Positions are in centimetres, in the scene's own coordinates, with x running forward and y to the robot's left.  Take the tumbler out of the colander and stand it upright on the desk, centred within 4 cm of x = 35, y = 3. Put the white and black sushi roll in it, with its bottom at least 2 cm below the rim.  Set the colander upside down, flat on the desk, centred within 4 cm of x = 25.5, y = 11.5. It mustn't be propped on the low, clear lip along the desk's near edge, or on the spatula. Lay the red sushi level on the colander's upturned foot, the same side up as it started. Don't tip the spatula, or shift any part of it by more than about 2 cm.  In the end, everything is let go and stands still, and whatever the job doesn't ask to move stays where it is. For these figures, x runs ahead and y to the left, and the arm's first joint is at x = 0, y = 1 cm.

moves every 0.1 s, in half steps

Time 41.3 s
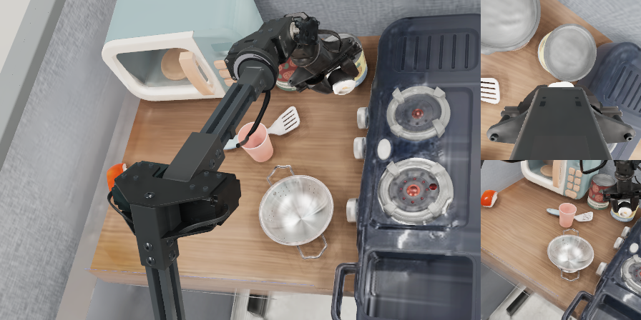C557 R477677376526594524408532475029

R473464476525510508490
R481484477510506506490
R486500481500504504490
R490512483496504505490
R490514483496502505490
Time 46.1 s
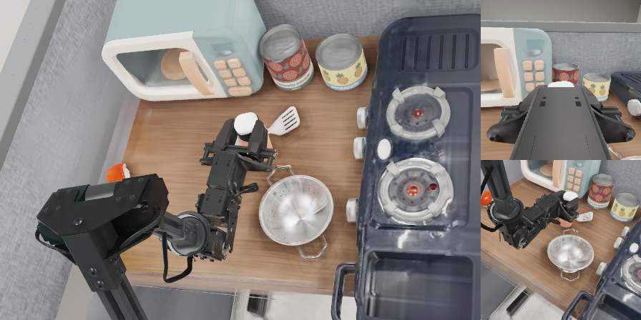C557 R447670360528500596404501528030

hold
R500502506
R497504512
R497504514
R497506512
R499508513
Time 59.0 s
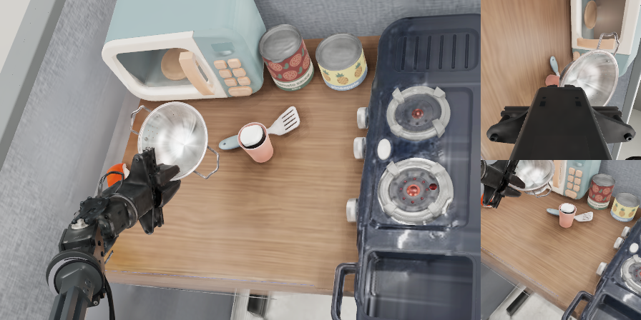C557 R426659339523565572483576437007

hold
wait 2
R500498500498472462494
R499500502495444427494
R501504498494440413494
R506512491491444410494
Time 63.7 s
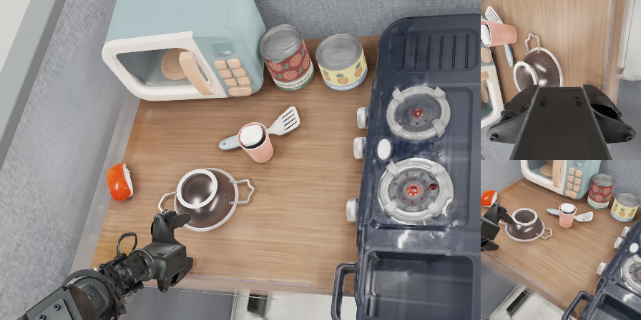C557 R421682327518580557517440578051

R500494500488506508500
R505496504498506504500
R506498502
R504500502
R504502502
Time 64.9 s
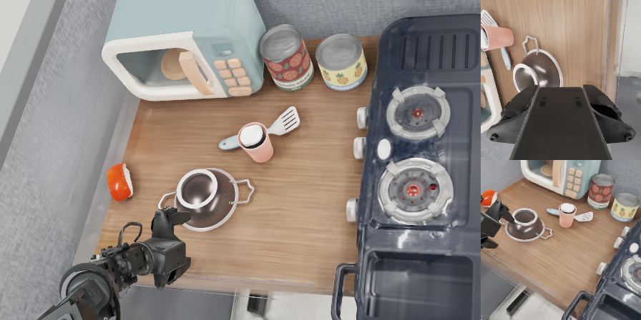C557 R422680327517583554522444580051

R510472517501522507500
R508480533503536510500
R507488537501538509500
R507496535497536507500
R508502533494536509460
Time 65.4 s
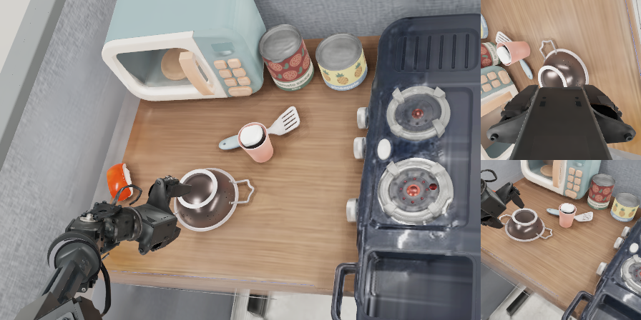C557 R423674336524583550550445567044

R508504533494538510460
R511506532494538510470
R510508534494536510489
R509510532490536513500
R509512532490536513500
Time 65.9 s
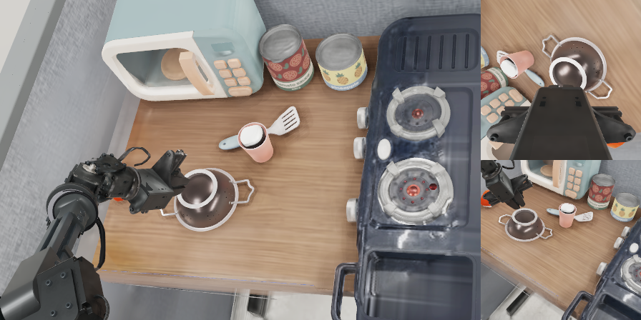C557 R424673345528588538575456548004

R509512532490534513500
R509516532489534517500
R509518532489532517500
R510520530487532516500
R507522525486532518500
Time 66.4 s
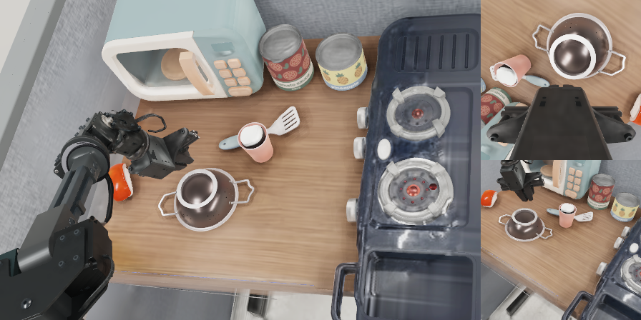C557 R424675353521595524593473525004

R507522525485530520500
R509526521483528521500
R507528520485528522500
R509532515483528521500
R508532512482526523500
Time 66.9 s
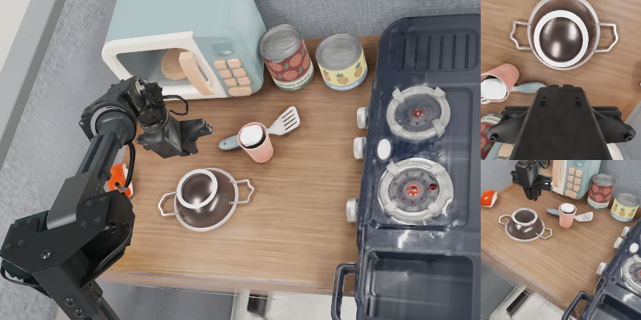C557 R424679359505599510600495502004

R505546509481516514500
R506558507483510506500
R503552497486504503500
R501542492491500501500
R500530494
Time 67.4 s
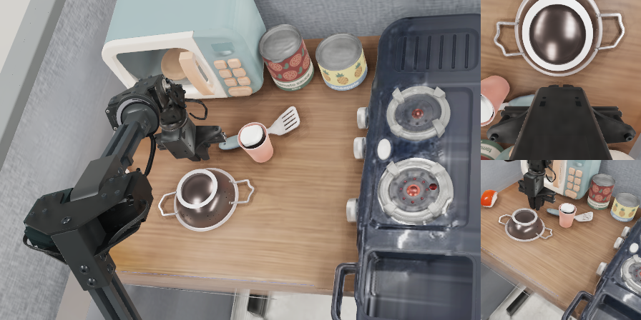C557 R425687360500600501600500496004

R499528491
R497518486
R495510481494500500500
R494508472494500500500
R491508464494500500500
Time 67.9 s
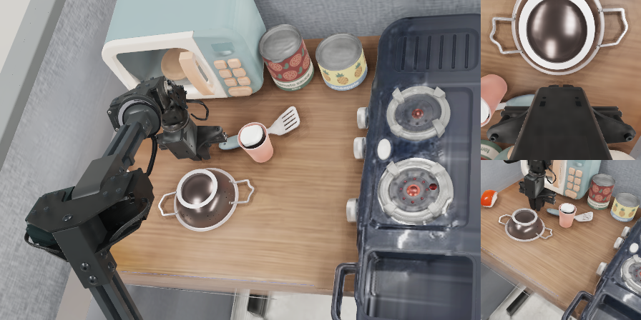C557 R425688361500600503600500496004

R494508457494500500500
R497514449492500499500
R498514452490500498500
R499514461490502498500
R498514462492500499500
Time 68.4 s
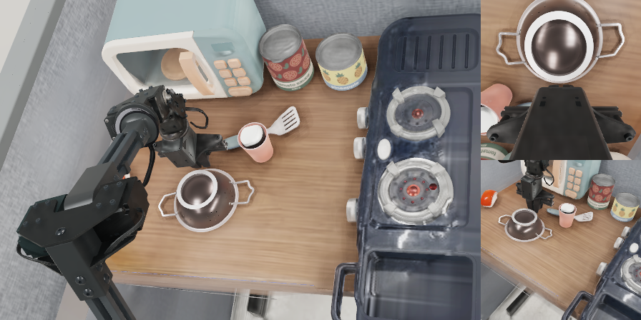C557 R425687357500600504600501495004

R499516461492500499500
R499516459490500498500
R498516456489500500500
R496514457490500498500
R495516464492500499500
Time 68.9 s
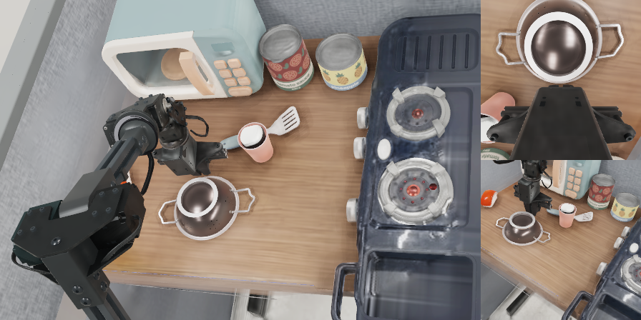C557 R426687354500600504600501494004

R498518469492500499500
R499516470490498498500
R498516469490500498500
R498518469490500498500
R497518471490498498500
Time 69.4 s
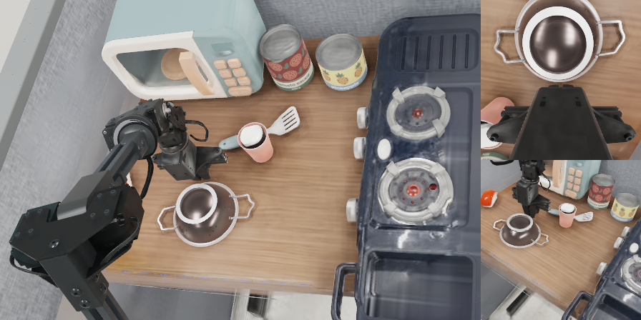C557 R425688352500600503600500494004

R499510480492498499500
R501506487
R501506492
R499502497
hold
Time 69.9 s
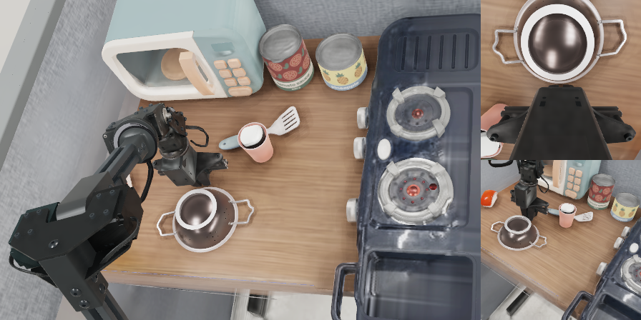C557 R425688351500600501600500495004

hold
R500484506
R501466513
R498446527503498499540
R493428543509494499540
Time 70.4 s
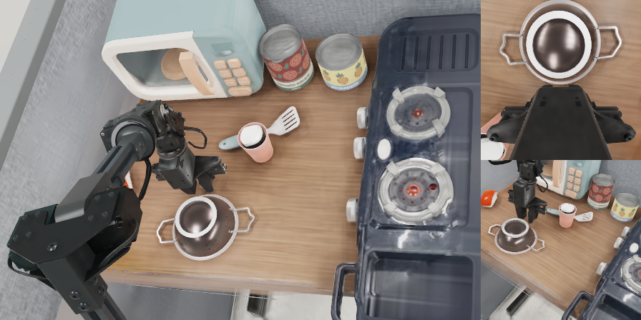C557 R425685348501600492600499495027

R465434548514486497527
R440448541514480493508
R433460531511480494500
R429470527510482496500
R426480524510484496500
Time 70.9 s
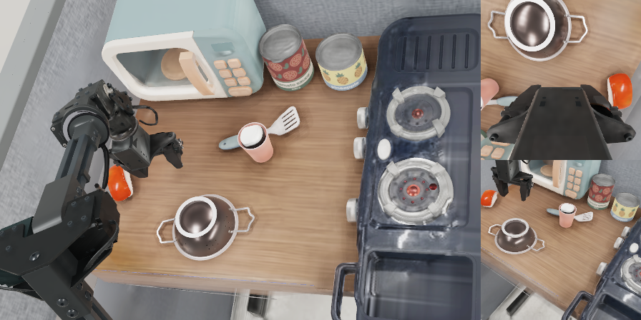C557 R413676352506600497599494508044

R426482524510484496500
R428492518506484496500
R436496519506486496500
R447498519505488498500
R456496519507490499500
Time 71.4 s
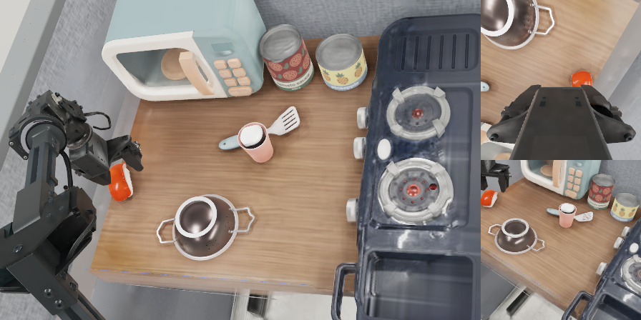C557 R399677353511599498597490520044

R465492518509492499500
R471496518507494499500
R477498519507494499500
R479500520506494500500
R478498521508494501500
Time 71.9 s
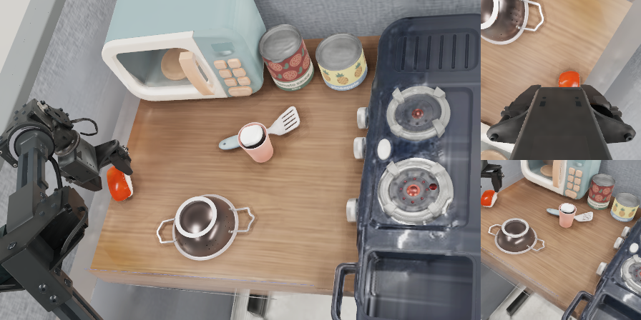C557 R395679353513599499596487525044

R478498521508494501500
R479500520506494500500
R481496520508494501500
R487492521508496501500
R490490520507498503500
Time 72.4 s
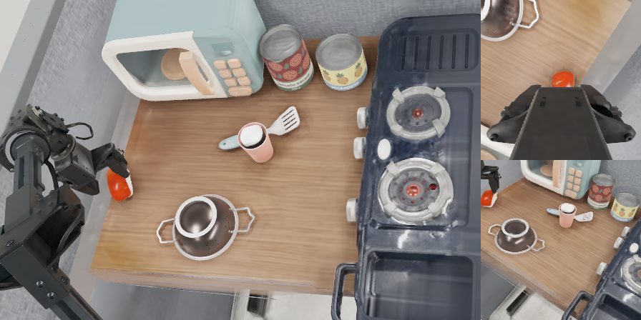C557 R393681352515599499595486528044

R492488520507500503500
R491488522507500503500
R491488522507498503500
R495492513
R497496507
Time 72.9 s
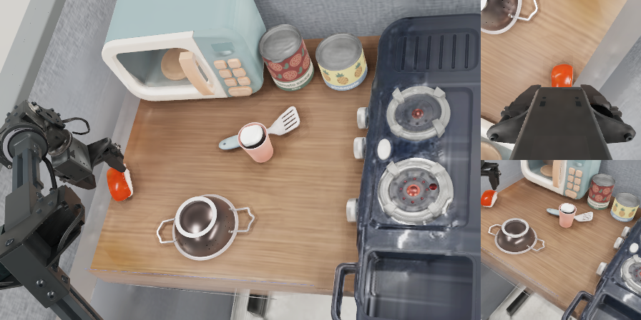C557 R392679354514599502595486527044

R500498506
hold
hold
hold
R507512503
R514524503500502500500
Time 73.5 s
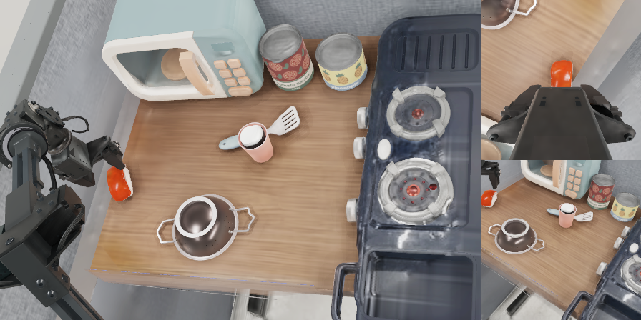C557 R391680356513599504595487528044

R519534501
R521540496496504498500
R520540493
R518542488493502497500
R521542485493502495500
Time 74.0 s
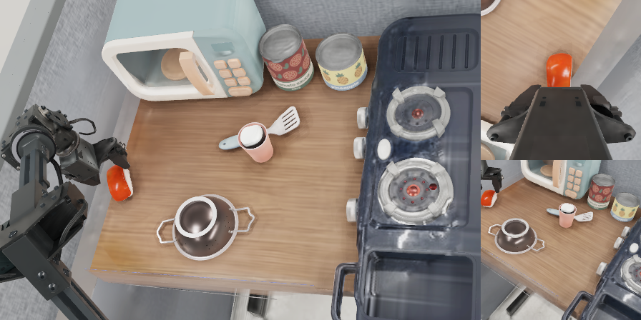C557 R390685359510599508595488528044

R522540483491502494500
R519530480491500496473
R517524479491502496473
R516518481491502496485
R516518481491502496490
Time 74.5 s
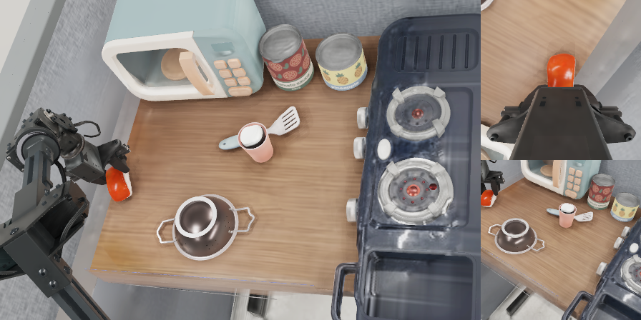C557 R391687359510599509595488528028

R516518481491502496491
R517518479491502496491
R515500480493502497490
R511480483494502498490
R510458485
R509438489
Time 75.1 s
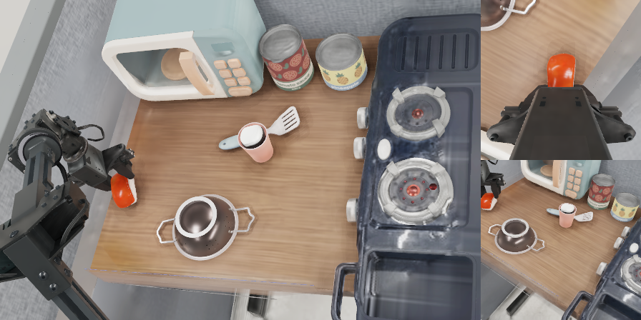C557 R394685355514599503595486527028

R508436490
R507440492
R505464493
R501482498
R499490497
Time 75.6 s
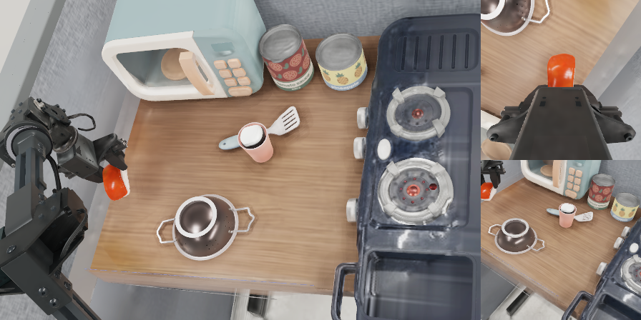C557 R395677354513599504595486527028

R499490497
R496490498
R496490498
R496492498
R498494499
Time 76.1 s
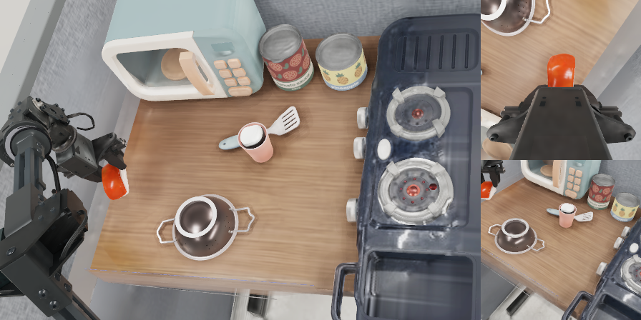C557 R395676354513599505595486527028

hold
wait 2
R522496487500506500490
R545492475500514500490
R560488470500518500490
R566484471502520501490
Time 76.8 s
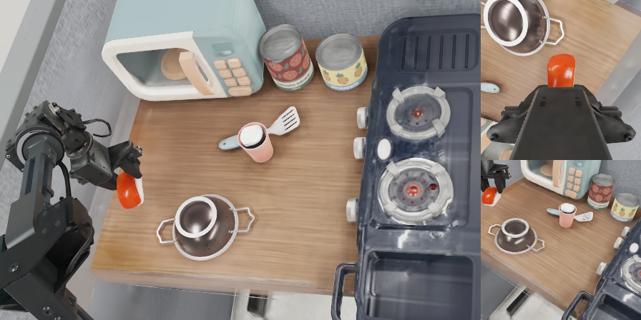C557 R404675348514599501597486522028

R566486471504520502490
R542492482504514502490
R540494482502514501490
R546500478503516499490
R548498478503518499490
